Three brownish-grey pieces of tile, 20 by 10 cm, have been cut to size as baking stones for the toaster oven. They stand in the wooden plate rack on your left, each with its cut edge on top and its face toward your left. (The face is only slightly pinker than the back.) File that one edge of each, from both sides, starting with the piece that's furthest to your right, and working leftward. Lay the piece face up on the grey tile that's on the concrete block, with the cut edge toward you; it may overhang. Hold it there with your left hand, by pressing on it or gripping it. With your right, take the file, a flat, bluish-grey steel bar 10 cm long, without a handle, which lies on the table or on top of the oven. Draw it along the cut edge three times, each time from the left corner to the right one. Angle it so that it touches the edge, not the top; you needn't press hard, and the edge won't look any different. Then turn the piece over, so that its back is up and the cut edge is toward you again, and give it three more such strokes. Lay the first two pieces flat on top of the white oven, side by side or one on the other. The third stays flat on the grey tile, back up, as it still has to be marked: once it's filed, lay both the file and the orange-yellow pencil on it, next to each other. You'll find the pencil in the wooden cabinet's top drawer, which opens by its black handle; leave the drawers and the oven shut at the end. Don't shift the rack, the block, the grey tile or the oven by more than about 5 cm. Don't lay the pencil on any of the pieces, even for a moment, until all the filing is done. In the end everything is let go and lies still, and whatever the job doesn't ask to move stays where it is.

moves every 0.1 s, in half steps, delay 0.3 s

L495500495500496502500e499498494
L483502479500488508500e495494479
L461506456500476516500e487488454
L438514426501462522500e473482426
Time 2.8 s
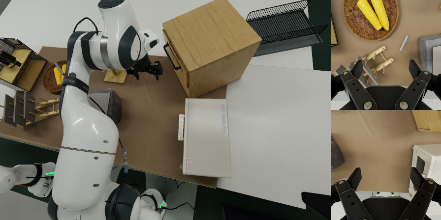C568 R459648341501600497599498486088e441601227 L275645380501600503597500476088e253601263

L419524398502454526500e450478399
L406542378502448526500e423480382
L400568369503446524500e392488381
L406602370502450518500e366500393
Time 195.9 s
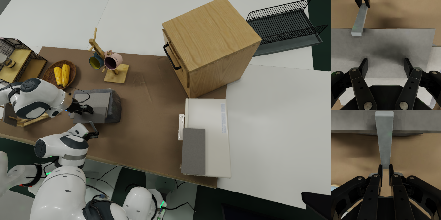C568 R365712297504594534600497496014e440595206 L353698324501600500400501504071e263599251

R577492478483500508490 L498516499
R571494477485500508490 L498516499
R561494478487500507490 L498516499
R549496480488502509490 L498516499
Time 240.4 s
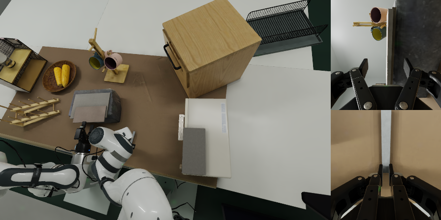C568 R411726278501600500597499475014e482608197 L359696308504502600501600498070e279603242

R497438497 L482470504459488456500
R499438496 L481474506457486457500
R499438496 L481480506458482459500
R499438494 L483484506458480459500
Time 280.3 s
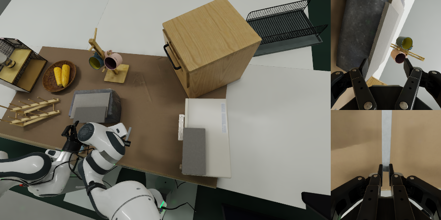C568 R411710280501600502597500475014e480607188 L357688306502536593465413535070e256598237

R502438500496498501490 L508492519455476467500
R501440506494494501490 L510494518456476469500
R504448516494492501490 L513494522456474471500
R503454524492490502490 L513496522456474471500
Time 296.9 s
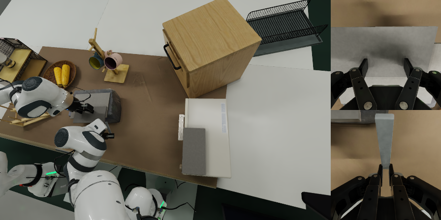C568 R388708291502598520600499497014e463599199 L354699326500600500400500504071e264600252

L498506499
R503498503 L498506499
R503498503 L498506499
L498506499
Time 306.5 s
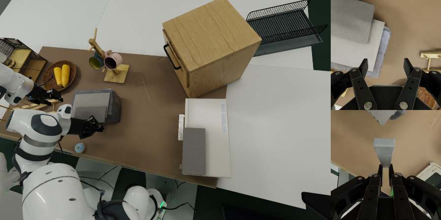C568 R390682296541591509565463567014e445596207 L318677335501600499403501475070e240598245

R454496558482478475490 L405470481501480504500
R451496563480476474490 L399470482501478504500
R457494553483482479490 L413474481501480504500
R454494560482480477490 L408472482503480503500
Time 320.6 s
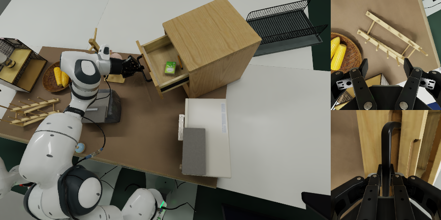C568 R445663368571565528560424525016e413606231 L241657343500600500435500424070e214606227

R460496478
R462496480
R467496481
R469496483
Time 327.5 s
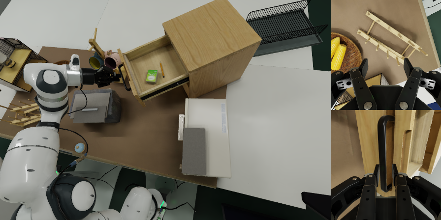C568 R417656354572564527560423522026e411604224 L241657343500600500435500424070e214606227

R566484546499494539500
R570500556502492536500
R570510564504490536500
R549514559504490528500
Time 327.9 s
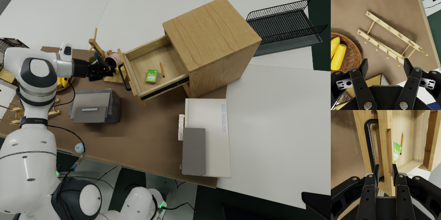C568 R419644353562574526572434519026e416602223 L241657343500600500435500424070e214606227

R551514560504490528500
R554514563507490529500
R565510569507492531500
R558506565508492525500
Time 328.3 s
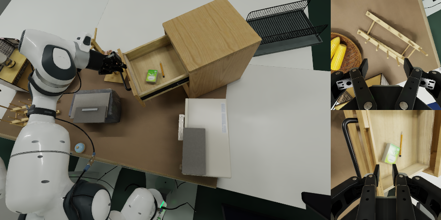C568 R431643357549583525582446519026e422600223 L241657343500600500435500424070e214606227

R565500567507494523500
R566500573508494525500
R576500581508494527500
R568502579510496518500
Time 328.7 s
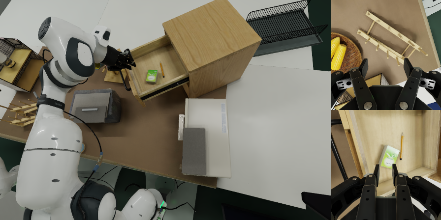C568 R441645360536590524589460519026e426600225 L241657343500600500435500424070e214606227

R574504579508496517500
R574508581506498519500
R583508585505498521500
R573510575504498516500
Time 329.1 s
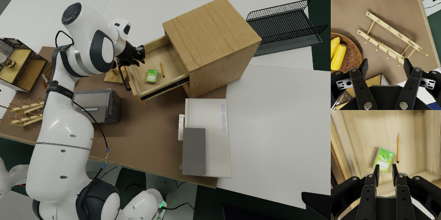C568 R451644363521595524595474518026e428602229 L241657343500600500435500424070e214606227

R568532571495498513500
R559556568489498513500
R550560566488496509500
R544574564487496505500
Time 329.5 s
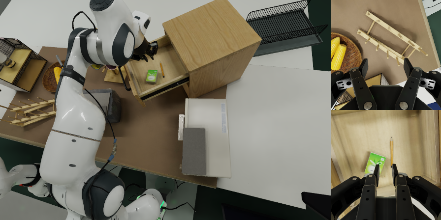C568 R461645367509597523598487517026e430606238 L241657343500600500435500424070e214606227

R532578558486496501500
R521574555487496499500
R518556551495494497500
R518550549500494498500
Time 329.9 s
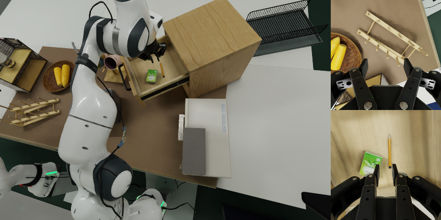C568 R466652369501599514599497517026e433613248 L241657343500600500435500424070e214606227

R519544545
R520540541502496500500
R521540538
R521538538
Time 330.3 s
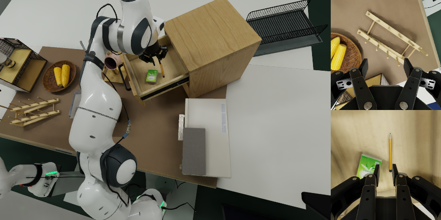C568 R466659371501600506598497517026e434618255 L241657343500600500435500424070e214606227

R519540539504496501500
R519540539504496501500
R519542539504496501500
R519536537504496501500
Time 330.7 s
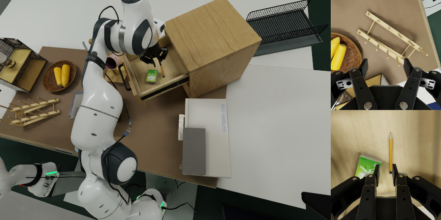C568 R466662371502600504598498517026e434619256 L241657343500600500435500424070e214606227

R519530537506496501500
R519526537507496503500
R519522537507496503500
R519522537507496503500
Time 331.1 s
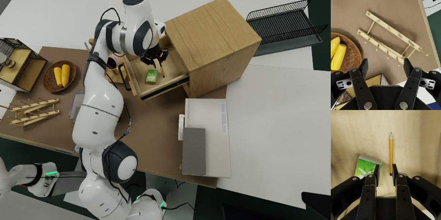C568 R466664371502600503598498517026e434620257 L241657343500600500435500424070e214606227

R519522537506496501500
R520520534506496499500
R515514529506496499500
R507506523506498499500
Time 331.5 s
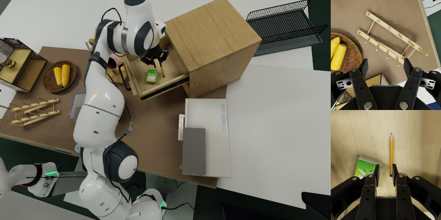C568 R466665372500600503598499518026e435621257 L241657343500600500435500424070e214606227

R501500514
R499494504
R498494500
R499496496
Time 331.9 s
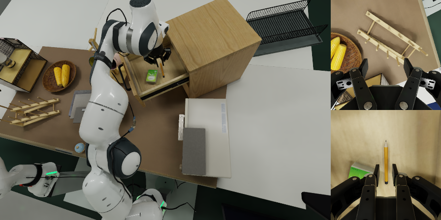C568 R469668376500600505598499519026e436623260 L241657343500600500435500424070e214606227

R499498496
R499500494
R499500494
R499500494
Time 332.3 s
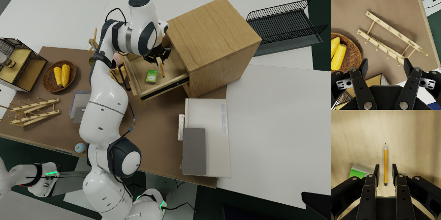C568 R468668376501600506598498519026e436624260 L241657343500600500435500424070e214606227

R499500494
R499500494
R499500494
R499516494496500501500
R499530494492500502500
R497530497494500501500
R500534498492500500500
R500536500492500500500
R502536501492500500500
R502536501492500500500
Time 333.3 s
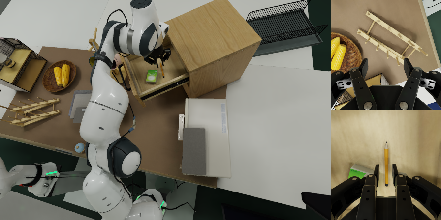C568 R468670376500600504598500519026e436624260 L241657343500600500435500424070e214606227

R502528501494500499500
R502524501
R500522502
R500522502
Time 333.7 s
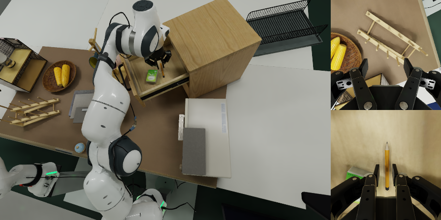C568 R468674375499600502598500519026e436625261 L241657343500600500435500424070e214606227

R500524502
R501520504
R501516506
R501512504
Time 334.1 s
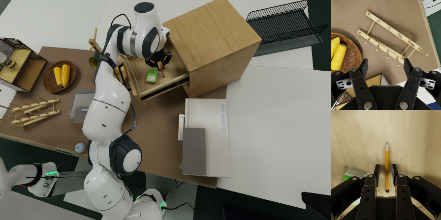C568 R468676375499600501598501519026e436625261 L241657343500600500435500424070e214606227

R501512504
R501512504
R501512504
R501512504
R501512504
R501512504
R501512504
R501512504
R501512504
R500512502
R500506502
R500498502
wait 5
R500498502498500499474
R502498501498500499474
R502498500498500499475
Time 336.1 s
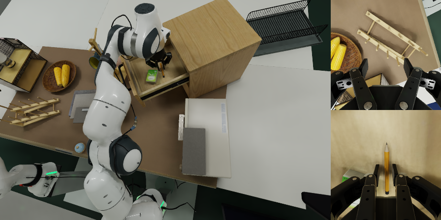C568 R468677375499600501598501519026e436626261 L241657343500600500435500424070e214606227

R503494497498500500490
R503494495498500500493
R503494495498500500493
R503448497508500498493
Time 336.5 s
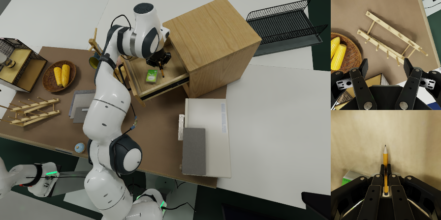C568 R468677376500600501598500519007e436626262 L241657343500600500435500424070e214606227

R503402497519500495493
R503356497530500495493
R502324489536502496493
R499360478527502500493
R474380461520496499493
R454398451516490498493
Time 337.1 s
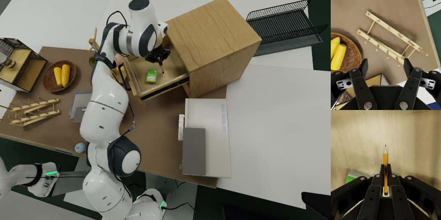C568 R469667379503599510598495520007e435623259 L241657343500600500435500424070e214606227

R432430446510482498493
R418454437503478497493
R416476431498474499493
R443490441498482500493
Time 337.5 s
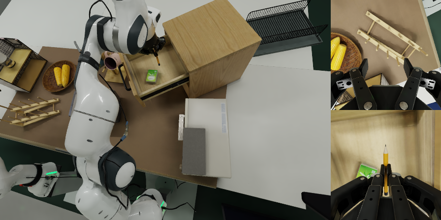C568 R465649377506598521597489523007e433615251 L241657343500600500435500424070e214606227

R443494441499480502493
R441494440496478501493
R429494434496474501493
R444490443497480503493
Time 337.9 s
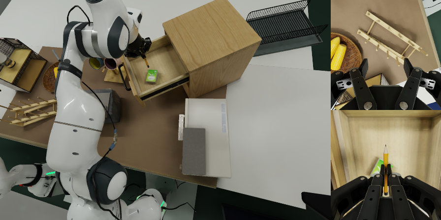C568 R452645372506597521593487534007e429609243 L241657343500600500435500424070e214606227

R439490442497480503493
R437490441497478503493
R427490435496474501493
R444490443497480503493
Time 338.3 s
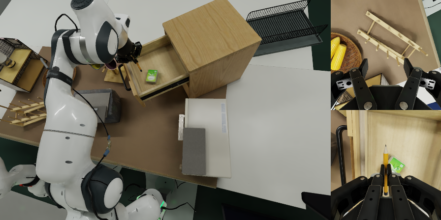C568 R442646367506598519589486544007e427606237 L241657343500600500435500424070e214606227

R441490442497478503493
R441490440496476501493
R431492434494474501493
R448492442496480501493
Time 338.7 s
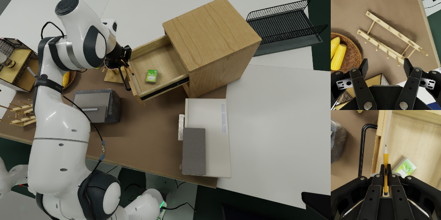C568 R431646362505598518583486553007e427603232 L241657343500600500435500424070e214606227

R445494439494480501493
R442498435494478501493
R432500429492474500493
R451498440492480502493
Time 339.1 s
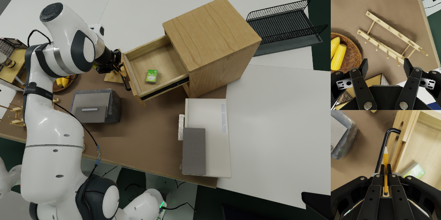C568 R421646357505598517577486563007e426602228 L241657343500600500435500424070e214606227

R451502438492478502493
R450508436492476500493
R441514430492472500493
R455508439492480500493
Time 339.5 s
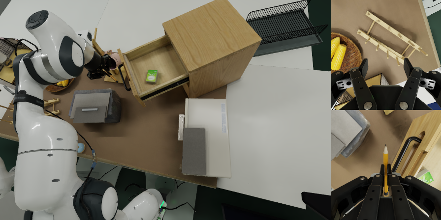C568 R410647352504599515569487571007e426600225 L241657343500600500435500424070e214606227

R455514439494478499493
R453522441494476499493
R446528437492474500493
R461520447494480501493
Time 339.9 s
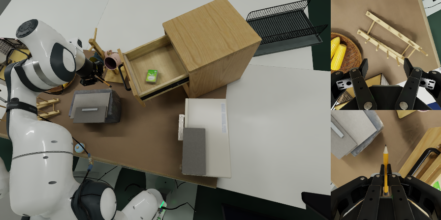C568 R400650347503599512560488579007e426600223 L241657343500600500435500424070e214606227

R460524452496480501493
R458530452497476503493
R449536448497474503493
R461526456499480502493
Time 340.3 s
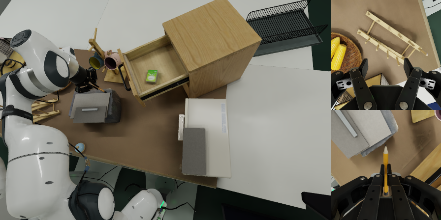C568 R391655341503600508551491586007e425599221 L241657343500600500435500424070e214606227

R457528455499478502493
R455530455499476502493
R447536451497474503493
R461526458497480505493
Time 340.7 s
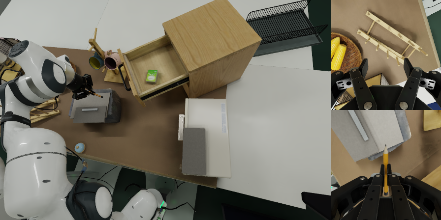C568 R382662336503600506541493591007e424599221 L241657343500600500435500424070e214606227

R459528458497480505493
R453530457497478505493
R442538454495474505493
R454528461497480507493
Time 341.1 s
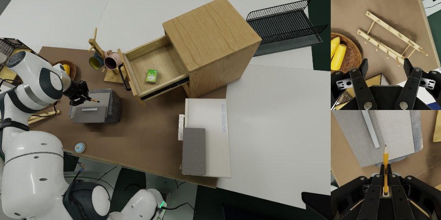C568 R374668332504600504530495595008e422599220 L241657343500600500435500424070e214606227

R450532462496480507493
R448536463496480507493
R440542461494476508493
R442552464495478505493
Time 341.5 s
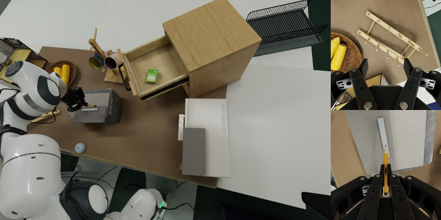C568 R366674327504600503519496598008e421600219 L241657343500600500435500424070e214606227

R454556470495482505493
R466552477497488505493
R482532484497492507493
R491524488499496506493
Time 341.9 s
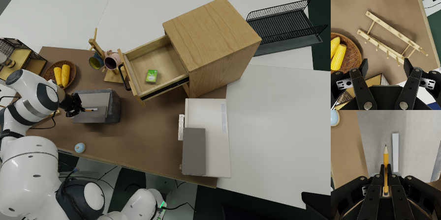C568 R358682322503600501507499600008e418600220 L241657343500600500435500424070e214606227

R498518490499498506493
R498516490499500506493
R498516490497500507493
R498514490497500507493
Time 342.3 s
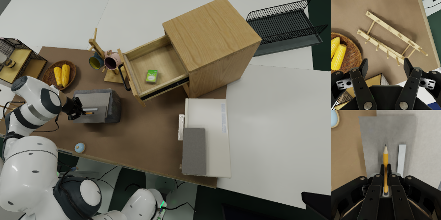C568 R355690321503600500503500600008e416601221 L241657343500600500435500424070e214606227

R498510490499500506493
R498510492499502506493
R498510490499502506493
R498510490499502506493
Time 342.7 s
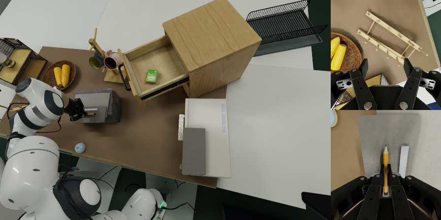C568 R355693321503600500502500600008e415601221 L241657343500600500435500424070e214606227

R498504490499502506493
R496498491499500506493
R496496491499500506493
R496496491499500506493
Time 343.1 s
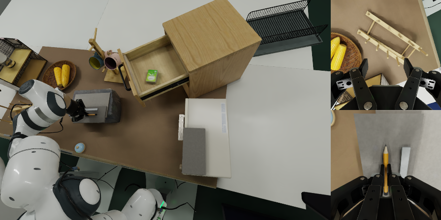C568 R355695321503600500503500600008e415602221 L241657343500600500435500424070e214606227

R496496491499502506493
R496496491499502506493
R498494490499502506493
R500494490
R502494491
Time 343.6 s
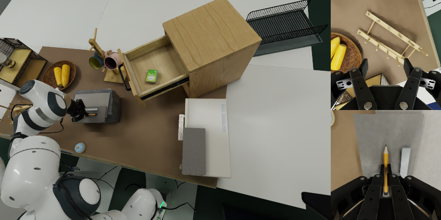C568 R355696321502600500503500600007e415602221 L241657343500600500435500424070e214606227

R504494491
R504494493
R503494495
R502496500
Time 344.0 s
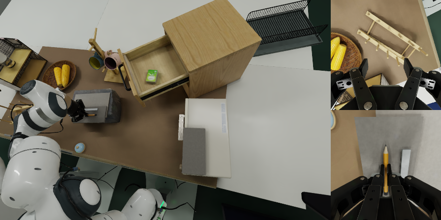C568 R354696320501600500503500600007e415601221 L241657343500600500435500424070e214606227

hold
hold
hold
hold
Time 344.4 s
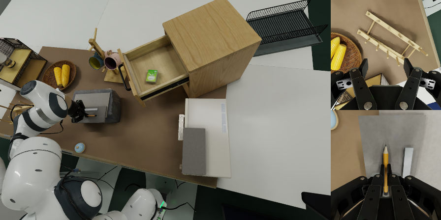C568 R355695319500600500503500600007e417601220 L241657343500600500435500424070e214606227

R500496502500498498515
R500492502500500498515
R500492502500500498515
R500492502500500498506
R500492502
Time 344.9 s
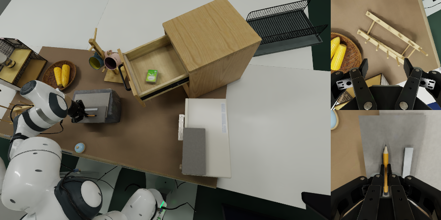C568 R355695319500600500503500600012e417601220 L241657343500600500435500424070e214606227

R500492502
R506446507
R512400509501498498500
R536394522503492497500
R559406533507486494500
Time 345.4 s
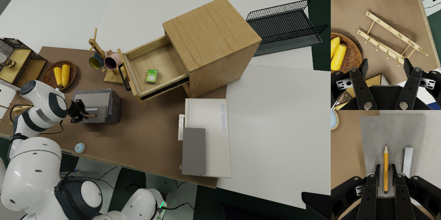C568 R354694319499600500503500600022e417601220 L241657343500600500435500424070e214606227

R578434544510484491500
R568464536506488490500
R570478537506486490500
R574482542508484490500
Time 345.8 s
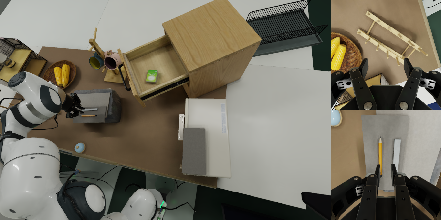C568 R358680323498600504499496600022e420599218 L241657343500600500435500424070e214606227

R583482548510482489500
R569482541510486491500
R570482545512484491500
R571480549512484491500
